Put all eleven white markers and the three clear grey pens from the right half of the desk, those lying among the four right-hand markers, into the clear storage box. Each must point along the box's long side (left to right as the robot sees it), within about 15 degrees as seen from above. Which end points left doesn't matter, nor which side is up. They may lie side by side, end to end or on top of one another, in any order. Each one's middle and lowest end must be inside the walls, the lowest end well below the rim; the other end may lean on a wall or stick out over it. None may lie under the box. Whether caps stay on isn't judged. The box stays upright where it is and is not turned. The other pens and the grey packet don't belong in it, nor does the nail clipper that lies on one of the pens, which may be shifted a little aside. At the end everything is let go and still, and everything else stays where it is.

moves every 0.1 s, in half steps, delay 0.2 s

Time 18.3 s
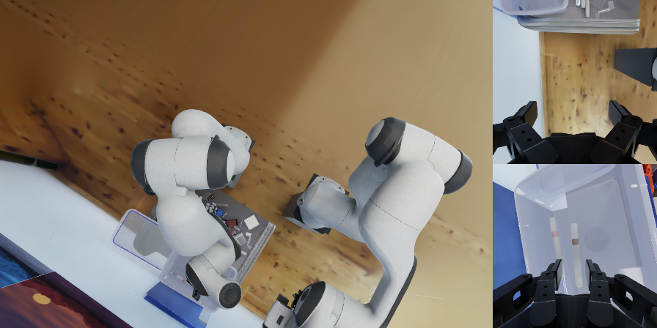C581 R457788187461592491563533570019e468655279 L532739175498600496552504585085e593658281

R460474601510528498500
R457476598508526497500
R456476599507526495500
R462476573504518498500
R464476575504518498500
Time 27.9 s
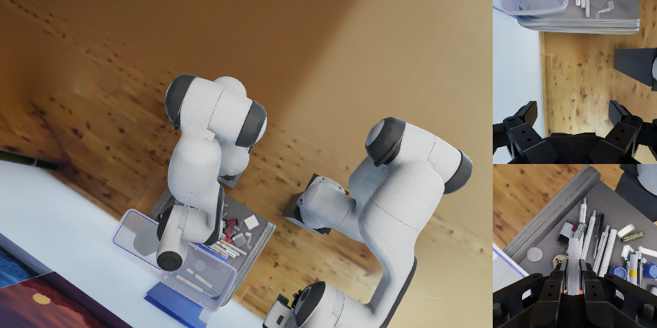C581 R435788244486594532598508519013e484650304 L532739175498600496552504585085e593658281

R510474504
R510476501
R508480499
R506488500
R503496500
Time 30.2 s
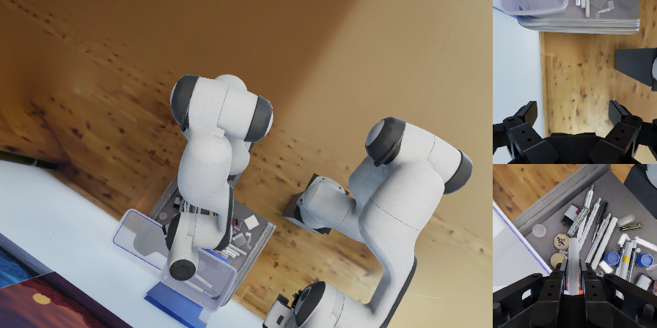C581 R441783230477594526591511539013e485650303 L532739175498600496552504585085e593658281

R513506397501464508490
R512506401501466508490
R514506398499466507490
R514506396499466507490
R513506400498468509490
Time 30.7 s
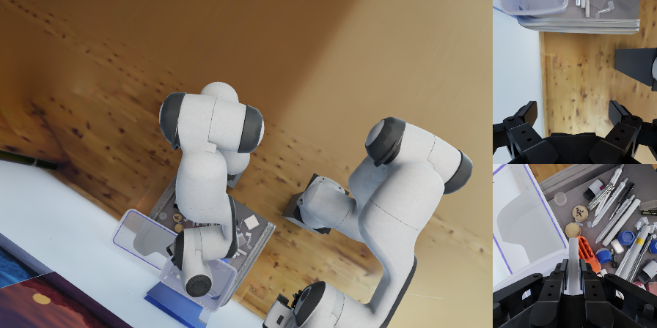C581 R444783216469593519581515557013e480650296 L532739175498600496552504585085e593658281

R513510397496466507490
R513514394496464507490
R509516404496468507490
R503544420498470506490
R497570434499472504490
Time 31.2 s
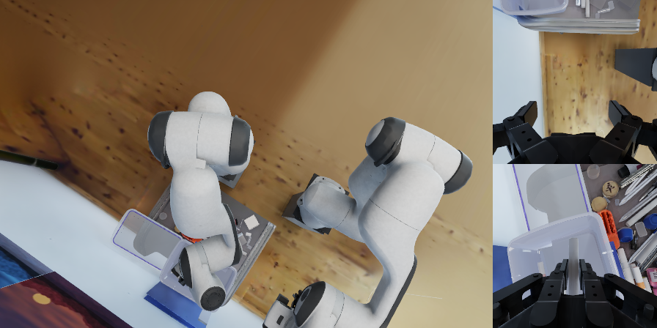C581 R448783198462592508563519575013e473652286 L532739175498600496552504585085e593658281

R493588444500474503490
R491574458500484500490
R488570465500486500490
R484560467499488502490
R482552469496488505490
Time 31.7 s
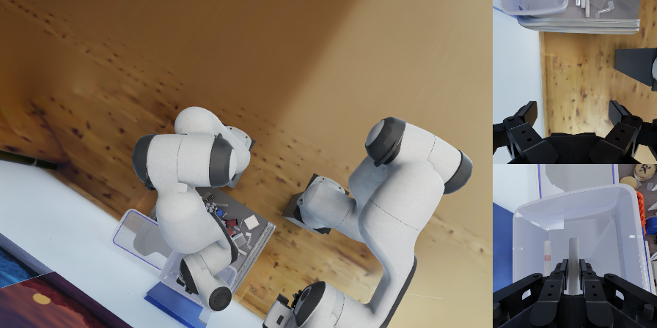C581 R449794193462592503552519583013e465655277 L532739175498600496552504585085e593658281

R485548471496490505490
R487538473496492505490
R487532475499496504490
R485528474
R484526476496500505490
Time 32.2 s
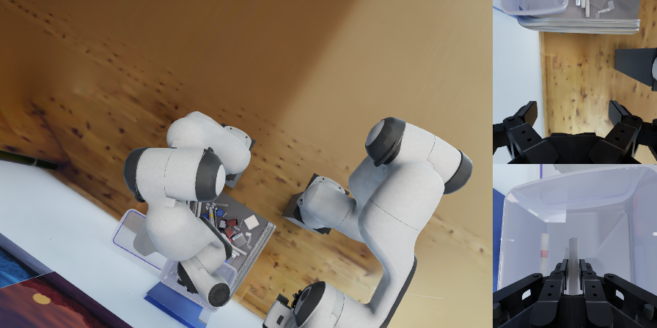C581 R448801191462593501547518587013e460659270 L532739175498600496552504585085e593658281

R484528476496500505490
R484526478496500505490
R484524478498500506490
R484522478498500506490
R484518478498500506514
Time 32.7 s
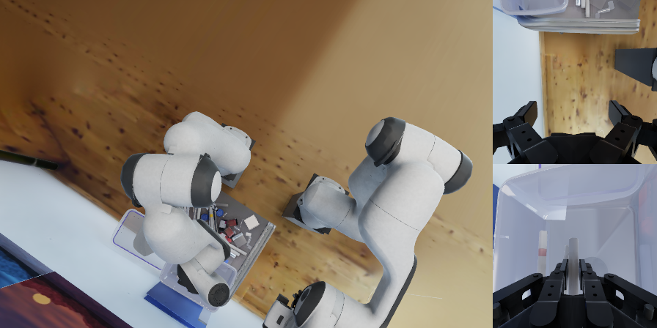C581 R448805190462593501546518587013e458660268 L532739175498600496552504585085e593658281

R486514480496500505508
R485510481495500506508
R485508481496500507500
R486508483498500506500
R486508483498500506500
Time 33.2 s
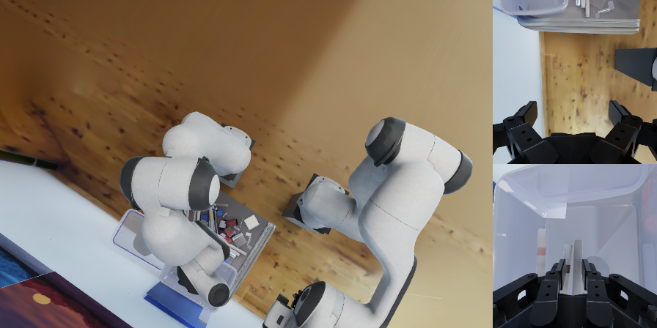C581 R448806190462593501546518587021e457662266 L532739175498600496552504585085e593658281

R486508485
R489508491
R494506495
hold
hold
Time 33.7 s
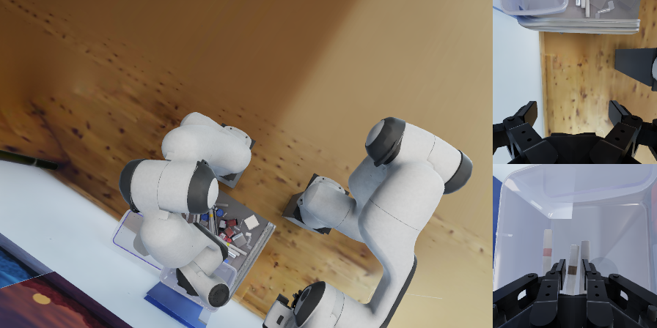C581 R446807187461592499546520587021e457663265 L532739175498600496552504585085e593658281

R500498503
R502498504
hold
hold
hold
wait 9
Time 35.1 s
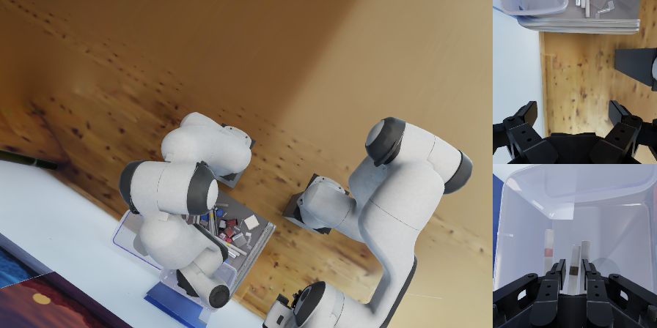C581 R446807187460592500546520587021e456663264 L532739175498600496552504585085e593658281

hold
hold
hold
hold
R499486504
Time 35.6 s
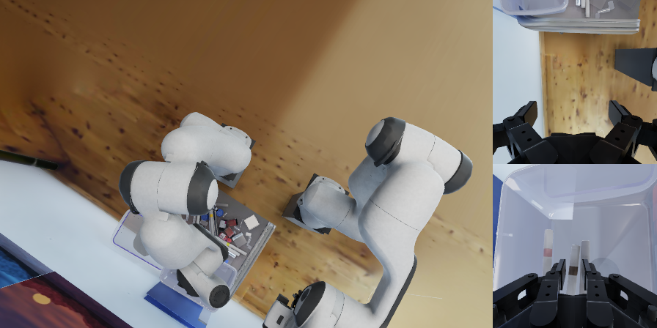C581 R446807187460592500546520587021e457663264 L532739175498600496552504585085e593658281

R502474507
R504440514498512499500
R506406521498524499500
R505374531500534500500
R503354540500540503500
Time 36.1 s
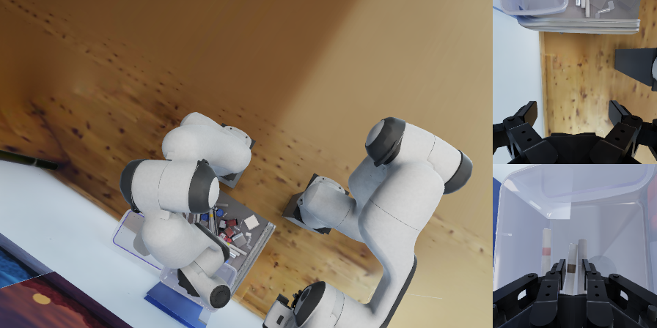C581 R448802189461592503553520582021e461660269 L532739175498600496552504585085e593658281

R499378562500540500512
R496412584501538496512
R493450584502530494511
R491478593502528491500
R492490594504528490500
